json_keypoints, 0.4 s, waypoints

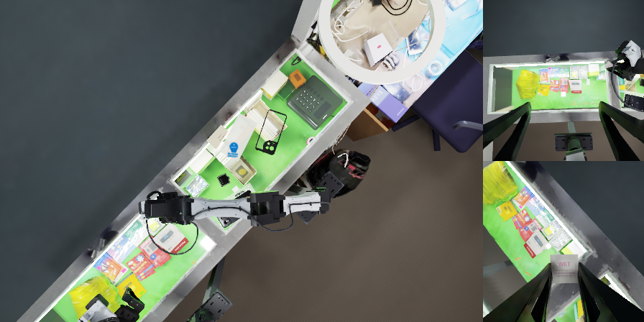R 397 113 69, 28 40 -87, 77 -63 -4, 40. L 276 350 311, 50 0 -87, -3 -100 -1, 98. Camera 269 -172 1321, 3 -3 -100, -72 -69 0
{"right": {"points": [363.3, 64.9, 173.7, 374.0, 131.7, 70.1, 420.6, 93.5, 67.8]}, "left": {"points": [216.4, 350.2, 414.7, 274.5, 290.7, 309.9, 277.5, 408.8, 311.2]}}

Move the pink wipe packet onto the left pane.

{"right": {"points": [359.5, 94.9, 146.9, 376.7, 152.5, 40.2, 413.2, 120.5, 39.9]}}
